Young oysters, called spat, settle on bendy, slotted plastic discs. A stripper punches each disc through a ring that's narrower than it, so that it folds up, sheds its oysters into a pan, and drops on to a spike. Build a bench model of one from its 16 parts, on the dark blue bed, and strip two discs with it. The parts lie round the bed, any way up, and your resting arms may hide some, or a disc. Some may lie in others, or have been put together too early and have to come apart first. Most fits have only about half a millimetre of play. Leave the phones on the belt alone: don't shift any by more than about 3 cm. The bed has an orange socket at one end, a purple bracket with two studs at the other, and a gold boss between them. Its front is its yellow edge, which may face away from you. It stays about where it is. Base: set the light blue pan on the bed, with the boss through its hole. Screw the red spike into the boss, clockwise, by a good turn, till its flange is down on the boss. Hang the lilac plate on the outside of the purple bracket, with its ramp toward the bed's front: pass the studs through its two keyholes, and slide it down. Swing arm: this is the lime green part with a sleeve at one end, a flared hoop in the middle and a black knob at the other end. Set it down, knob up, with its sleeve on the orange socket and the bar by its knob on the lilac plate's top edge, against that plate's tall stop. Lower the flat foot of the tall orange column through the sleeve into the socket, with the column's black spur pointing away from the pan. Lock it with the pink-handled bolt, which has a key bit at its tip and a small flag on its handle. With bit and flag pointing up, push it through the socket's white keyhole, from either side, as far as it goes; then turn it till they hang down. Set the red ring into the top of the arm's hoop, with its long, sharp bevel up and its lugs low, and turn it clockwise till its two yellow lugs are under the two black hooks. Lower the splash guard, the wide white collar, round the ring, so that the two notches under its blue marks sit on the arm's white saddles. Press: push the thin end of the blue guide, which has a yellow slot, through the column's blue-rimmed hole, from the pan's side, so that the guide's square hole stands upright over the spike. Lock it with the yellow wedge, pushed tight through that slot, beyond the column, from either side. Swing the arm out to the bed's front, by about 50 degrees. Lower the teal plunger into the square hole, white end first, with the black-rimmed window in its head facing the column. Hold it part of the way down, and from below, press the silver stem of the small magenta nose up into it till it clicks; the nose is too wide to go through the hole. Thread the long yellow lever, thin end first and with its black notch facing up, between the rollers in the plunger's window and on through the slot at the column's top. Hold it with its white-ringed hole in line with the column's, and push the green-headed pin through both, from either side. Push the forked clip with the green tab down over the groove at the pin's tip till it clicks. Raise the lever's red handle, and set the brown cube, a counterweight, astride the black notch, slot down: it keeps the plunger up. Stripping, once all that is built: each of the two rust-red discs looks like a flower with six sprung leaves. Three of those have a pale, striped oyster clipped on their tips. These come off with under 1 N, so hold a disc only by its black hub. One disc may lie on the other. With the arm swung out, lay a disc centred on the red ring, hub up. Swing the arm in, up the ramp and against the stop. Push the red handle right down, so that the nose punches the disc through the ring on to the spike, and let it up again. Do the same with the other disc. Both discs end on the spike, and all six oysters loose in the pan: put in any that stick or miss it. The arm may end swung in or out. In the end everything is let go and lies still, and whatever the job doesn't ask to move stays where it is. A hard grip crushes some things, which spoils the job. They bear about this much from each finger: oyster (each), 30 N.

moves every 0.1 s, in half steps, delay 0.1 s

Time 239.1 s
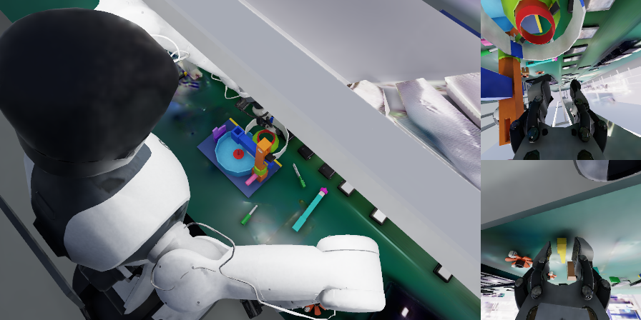C569 R531779249506600504451500587042e546640252 L534731363552580470568481570035e448623371

hold
hold
hold
hold
R500500500500500500460
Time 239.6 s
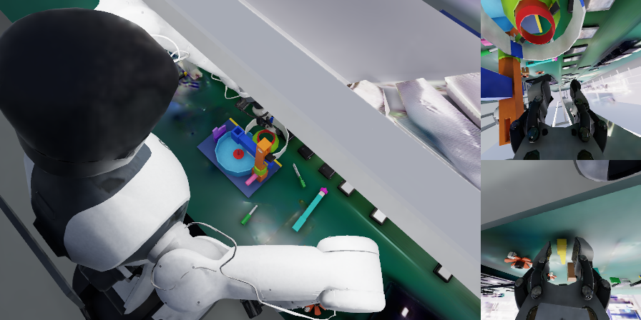C569 R531780249506600504451500587042e546640252 L534731363552580470568481570035e448623371

R500500500500500500460
R500500500500500500471
R500500500500500500483
R500500500500500500483
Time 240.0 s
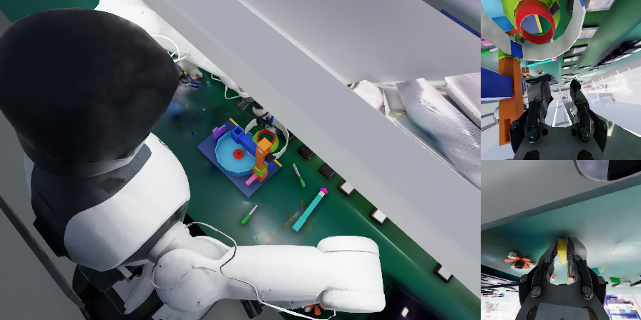C569 R531780249506600504451500587018e546639252 L534731363552580470568481570035e448623371

R500500500500500500483
R500488500
R500476500
R500458500
R500446500
R501464501
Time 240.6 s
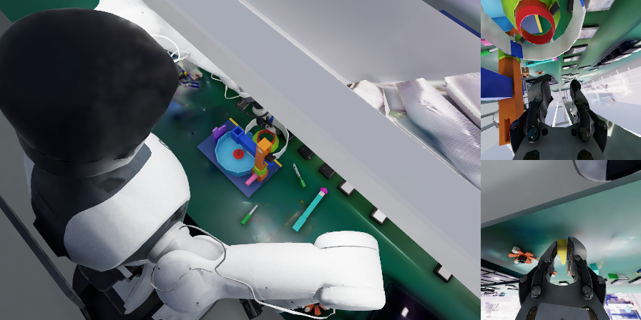C569 R530773248506600504451500587018e544634253 L534731363552580470568481570035e448623371

R503486500
R500498500
hold
hold
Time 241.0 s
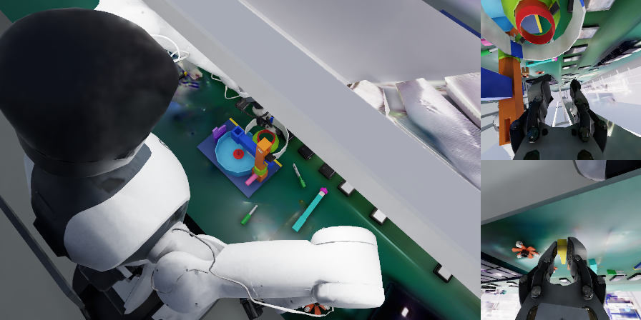C569 R531771248506600504451500587018e542630255 L534731363552580470568481570035e448623371

hold
R495486528502496504490
R490474554502492507490
R494468571503490506490
R496478548500494503490
R495480550500494503490
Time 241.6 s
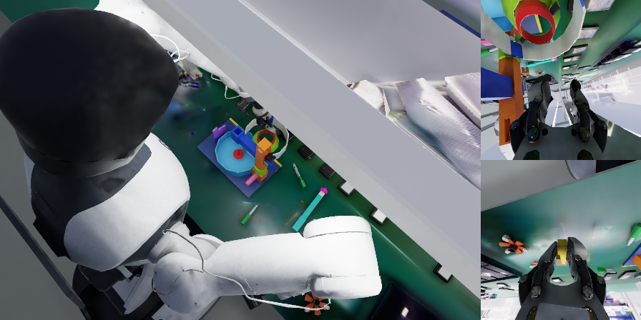C569 R529766259501600504447497585018e538624259 L534731363552580470568481570035e448623371

R488478560499492504490
R488476571500490506490e474472536
R493484548500494503490e483482527
R492482547499492501490
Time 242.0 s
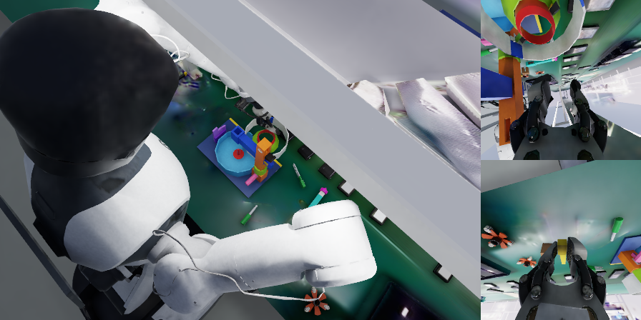C569 R526762270498600503444496583018e534620263 L534731363552580470568481570035e448623371

R485476557497492503490
R483472571500490503490
R490482548500494500490
R492480547500494500490
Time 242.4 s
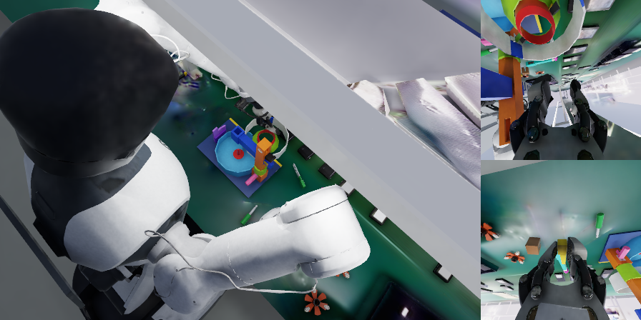C569 R523758280495600501440496580018e531616267 L534731363552580470568481570035e448623371

R483474556500492500490
R482468568501492499490
R489478544
R482466557501492496490
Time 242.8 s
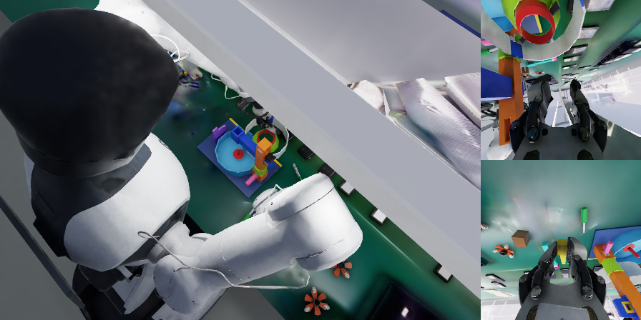C569 R519753290495600501437496577018e526612270 L534731363552580470568481570035e448623371

R469450577500490494490
R456436596504486493490
R454434594505488491490
R463452569504492493490
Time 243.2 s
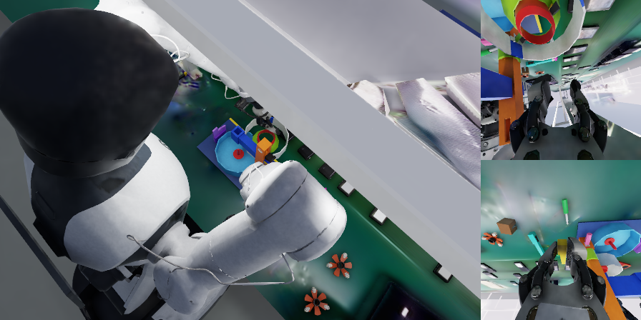C569 R511742306499600500432499574018e519608272 L534731363552580470568481570035e448623371

R476470546504494493490e484490502
R484482529503496494490e494496500
R487484526
R492486520
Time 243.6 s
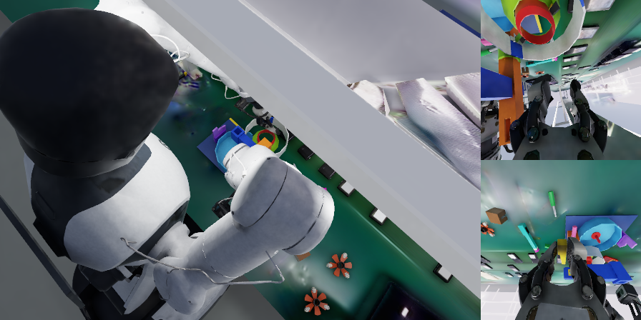C569 R507737313502600502430500572018e515605273 L534731363552580470568481570035e448623371

R493490516503500497490
R495492514
R493492510
R496492510501498499490
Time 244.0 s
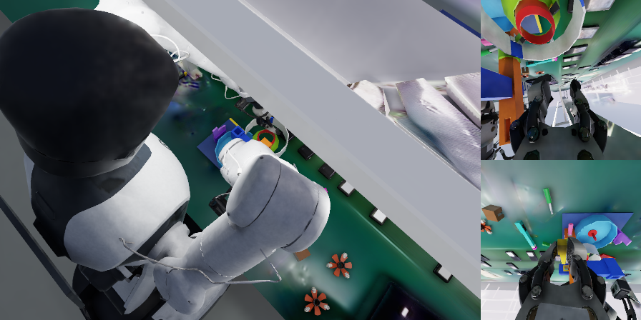C569 R505736315503600503430500572018e513604274 L534731363552580470568481570035e448623371

R496494510
R496494510500500497490
R497496509
R500498506
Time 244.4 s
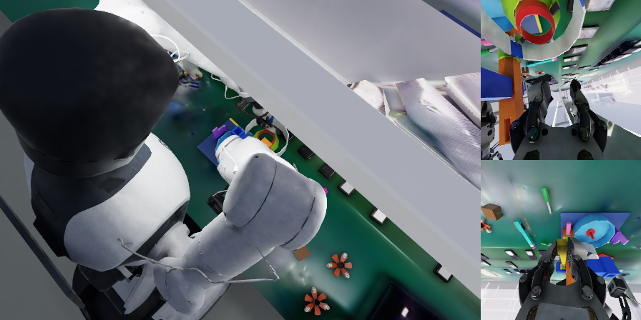C569 R504735317504600503430501571018e512604274 L534731363552580470568481570035e448623371

hold
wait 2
R504498504
R507496507500500497490
R510498510
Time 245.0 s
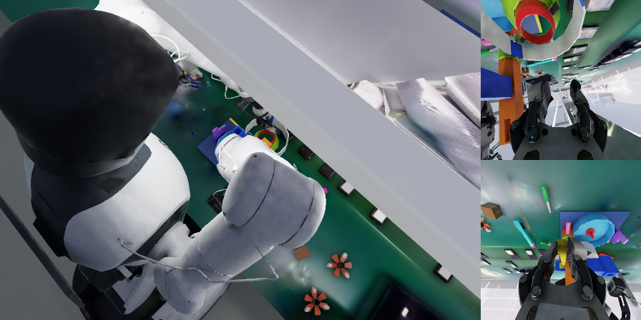C569 R505734318505600503430502571018e512604275 L534731363552580470568481570035e448623371

R510500510
R510500510
R512500511
R509500508
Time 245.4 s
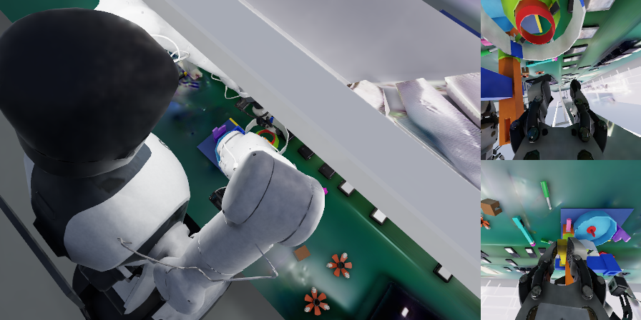C569 R507734319506600503430502571018e512604275 L534731363552580470568481570035e448623371

R507500507
R509500508
R509500508
R506500505
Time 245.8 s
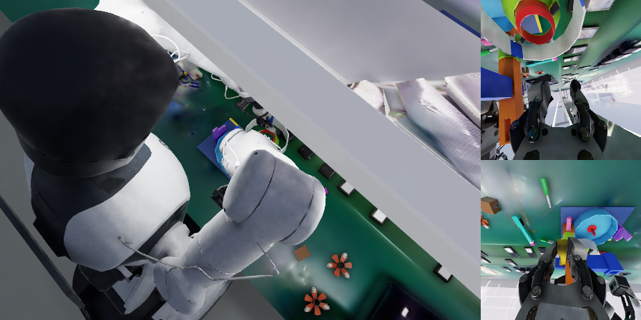C569 R508734320505600502430502571018e512605276 L534731363552580470568481570035e448623371

R503500503
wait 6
R506502508
R510502512
R513502512
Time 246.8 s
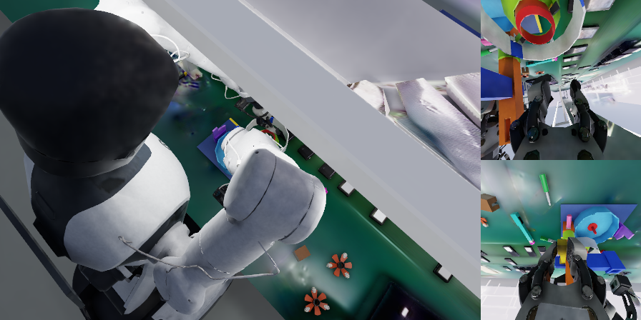C569 R510734322506600503430502571018e513605276 L534731363552580470568481570035e448623371

R512502511
R509502511
R509502508
R507502507
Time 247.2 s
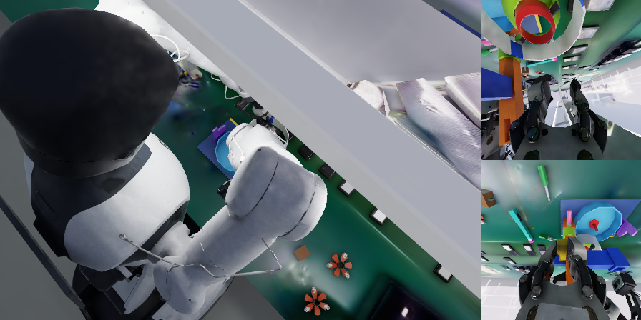C569 R512734325506600503430502571018e513606278 L534731363552580470568481570035e448623371

R507500507
R507500507
R507500510
R506500508
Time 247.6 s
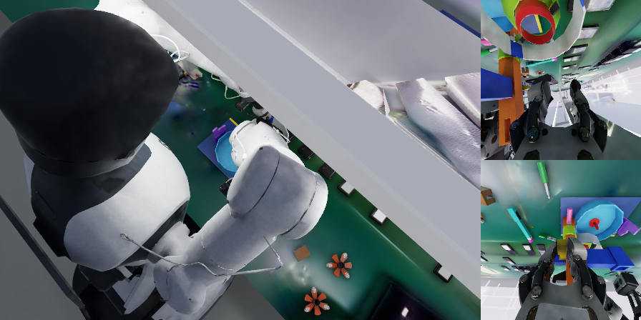C569 R513734326505600502430502571018e514606278 L534731363552580470568481570035e448623371

R506500505
R506500505
R503500506
R503500506
R503498506
R503498506
R503498506
R504498504
R504498504
R503498506
R503498506
R504498504
R504498504
R506498508
R507498510
